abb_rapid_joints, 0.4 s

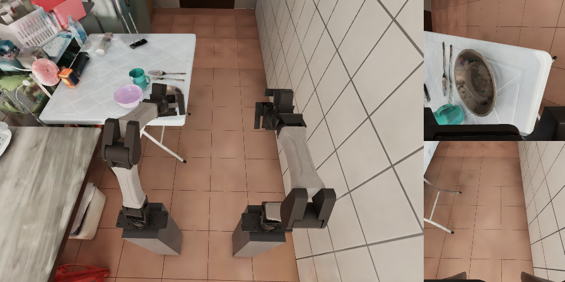R joints 1 73 70 -41 0 0, 337 -243 209, 72 2 -70, 2 -100 -1, 74. L joints -7 110 80 -16 -3 79, 515 239 105, 69 -3 -73, -72 -10 -68, 46. Camera -189 -29 903, 54 1 -84, 2 -100 1
T_ROB_R: MoveAbsJ [0.9,73.1,69.6,-40.5,-0.4,0.2], vmax, fine, tool0;
T_ROB_R: g_MoveTo 74.0;
T_ROB_L: MoveAbsJ [-6.7,110.4,79.7,-15.9,-2.8,78.9], vmax, fine, tool0;
T_ROB_L: g_MoveTo 45.6;

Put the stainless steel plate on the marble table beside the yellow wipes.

T_ROB_L: MoveAbsJ [-6.9,116.7,82.4,-14.5,-3.6,86.1], vmax, fine, tool0;
T_ROB_L: g_MoveTo 46.5;
